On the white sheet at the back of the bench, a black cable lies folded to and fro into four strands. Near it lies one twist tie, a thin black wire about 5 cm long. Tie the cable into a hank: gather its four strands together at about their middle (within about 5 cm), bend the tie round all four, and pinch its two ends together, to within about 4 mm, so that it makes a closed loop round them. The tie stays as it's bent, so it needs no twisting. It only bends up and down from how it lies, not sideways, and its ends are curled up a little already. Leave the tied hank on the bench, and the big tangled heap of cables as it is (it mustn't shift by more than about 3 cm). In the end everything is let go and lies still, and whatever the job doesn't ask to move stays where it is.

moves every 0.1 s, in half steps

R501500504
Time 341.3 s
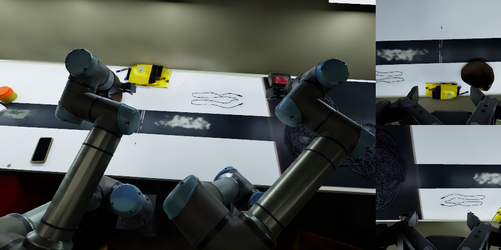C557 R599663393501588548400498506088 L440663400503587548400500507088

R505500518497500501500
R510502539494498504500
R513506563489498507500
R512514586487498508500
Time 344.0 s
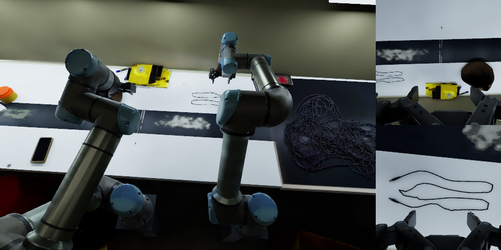C557 R557732480500600507400500494088 L440663400503587548400500507088

R495526496499464497500
R496530494499458497500
R494534494499452496500
R492538493501446496500
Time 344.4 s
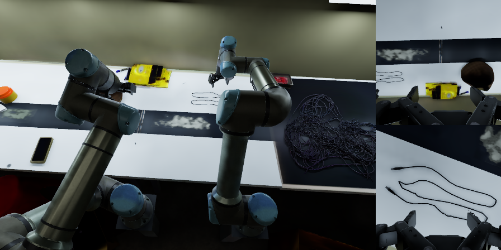C557 R556737479500600507405503467088 L440663400503587548400500507088

R492540493499440496500
R492542493499438496500
R492542491499436496500
R492542491502436494500
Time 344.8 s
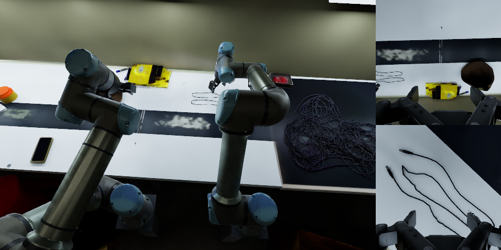C557 R555744478500600508425505434088 L440663400503587548400500507088

R493542489500436494500
R491542489500436494500
R493540489499438496500
R493536489499442496500
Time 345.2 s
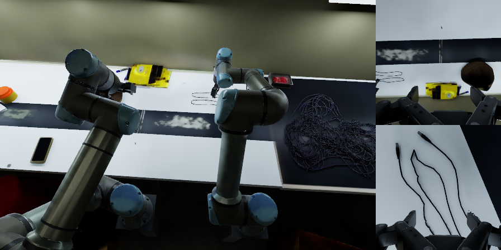C557 R554751476501600508457508410088 L440663400503587548400500507088

R493534489499448496500
R493530489499452496500
R495528490501458496500
R496522492501466498500
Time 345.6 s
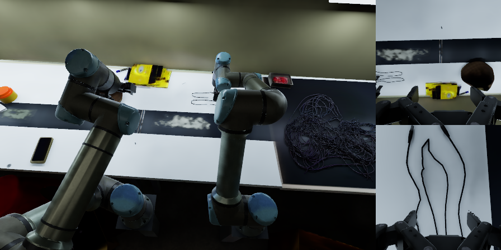C557 R553755475501600509485509402088 L440663400503587548400500507088

R496518492501476498500
R497512495498484499500
R499508497498492499500
hold
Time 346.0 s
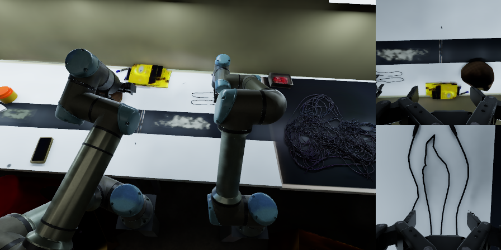C557 R552757474501600508494508401088 L440663400503587548400500507088

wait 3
L504502508
L512506529503502499500
L526512561505506497500
L538522592507508498500
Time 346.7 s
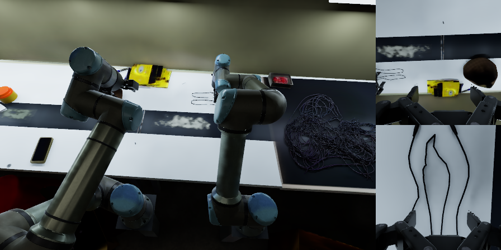C557 R552757474501600508494508400088 L443664407505586550400500509088

L546534618507510498500
L549548634509512497500
L552560645510514495500
L549572646512514495500
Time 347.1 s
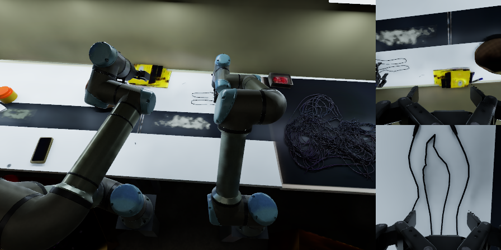C557 R552757474501600508494508400088 L452673431511583555401502517088

L546582645513514498500
L538588636515514499500
L531594624513514498500
L524596609513512498500
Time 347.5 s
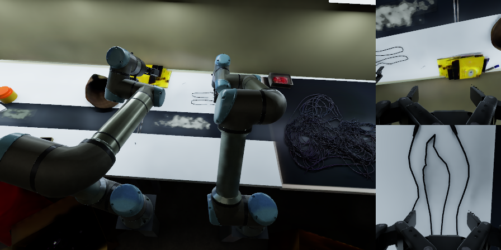C557 R552757474501600508494508400088 L459688455517577561403501526088

L519590590511512499500
L513578569511510499500
L509560549506508500500
L505536529506504500500
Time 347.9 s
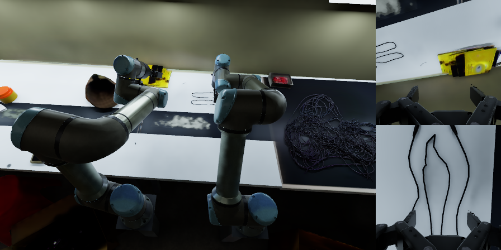C557 R552757474501600508494508400088 L461701467521574564405500531088

L502520513
L499504504
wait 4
R500506500
R500512500
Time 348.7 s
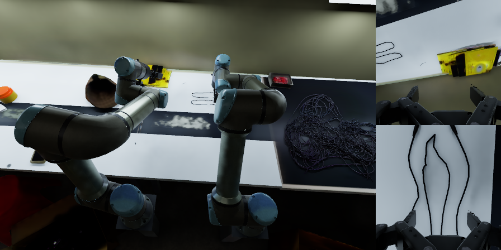C557 R552758474501600508494508400088 L461703468521573565405500532088

R500518500
R501518498
R501518498
R501514498
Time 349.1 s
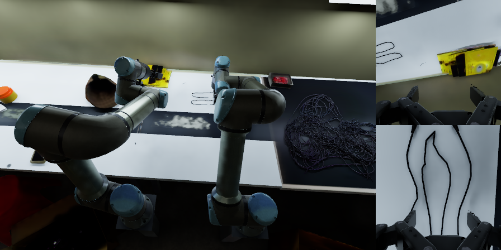C557 R552761474501600508495508400088 L461703468521573565405500532087

R501512498
R501510498
R501512498
R501512498
